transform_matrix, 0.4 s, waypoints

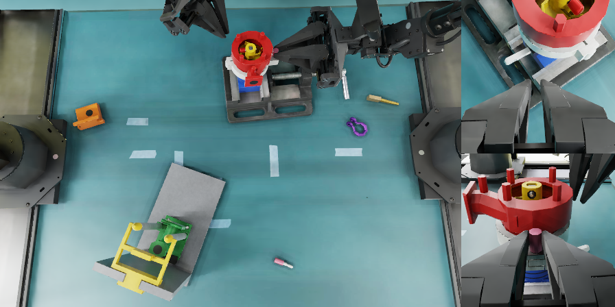R 182 -85 137, -7 100 -1, 100 7 0, 9. L 229 24 136, -35 -55 -76, -86 50 3, 7. Camera -142 2 673, 23 2 -97, -1 -100 -2
right matrix: 0.000 0.998 -0.067 0.182 0.005 0.067 0.998 -0.085 1.000 -0.001 -0.005 0.137; gripper: 0.009
left matrix: -0.364 -0.863 -0.351 0.229 -0.667 0.504 -0.549 0.024 0.651 0.034 -0.759 0.136; gripper: 0.007

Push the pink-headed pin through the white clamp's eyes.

right matrix: 0.006 0.998 -0.069 0.181 0.009 0.069 0.998 -0.085 1.000 -0.006 -0.008 0.134; gripper: 0.026
